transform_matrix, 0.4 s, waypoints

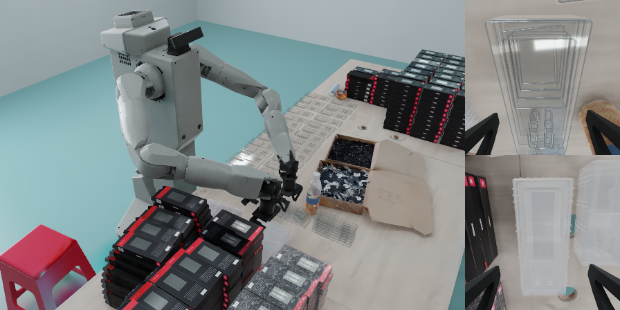R 664 -237 171, -12 0 -99, 5 100 0, 89. L 653 39 76, 11 -1 -99, 11 99 0, 89. Camera 1208 -1300 1326, -45 69 -56, 84 54 0
right matrix: -0.992 0.048 -0.115 0.664 0.048 0.999 0.004 -0.237 0.115 -0.002 -0.993 0.171; gripper: 0.089
left matrix: -0.988 0.109 0.110 0.653 0.109 0.994 -0.008 0.039 -0.110 0.004 -0.994 0.076; gripper: 0.089

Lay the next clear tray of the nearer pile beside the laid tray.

right matrix: -0.992 0.049 -0.115 0.664 0.049 0.999 0.003 -0.237 0.115 -0.002 -0.993 0.171; gripper: 0.090
left matrix: -0.988 0.107 0.110 0.652 0.108 0.994 -0.002 0.039 -0.110 0.010 -0.994 0.065; gripper: 0.090
